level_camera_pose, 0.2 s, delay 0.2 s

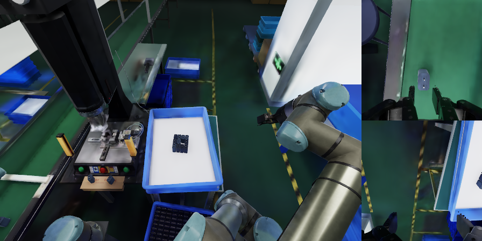R 376 553 485, -2 88 47, -100 -2 1, 88. L -903 889 206, 0 100 1, -100 0 1, 30. Camera 997, -1 74 67, 100 1 0
R594638371498588547400498501088 L274722301500600501400500501030

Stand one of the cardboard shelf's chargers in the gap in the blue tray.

L287724323500600501400500506030
